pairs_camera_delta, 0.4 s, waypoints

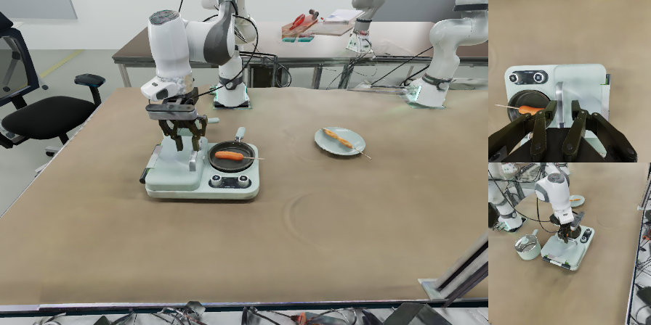R -175 -49 801, 1 77 64, -100 -1 3, 32. Camera 619, 0 -77 -64

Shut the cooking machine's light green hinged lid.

position x=+14 y=+13 z=+17 rotation rx=+0.3 ry=-1.2 rz=-0.1
